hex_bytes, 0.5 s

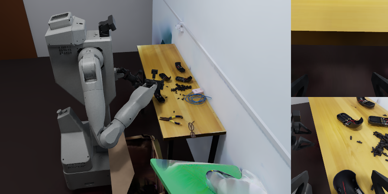R 69 967 1587, 17 45 88, 98 1 -20, 89. L -30 1145 1858, 77 62 12, 16 0 -99, 89. Camera 1090, 0 56 83, 100 0 0

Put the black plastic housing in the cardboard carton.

90287A9CAA0F7046ED01D800800800800800800032
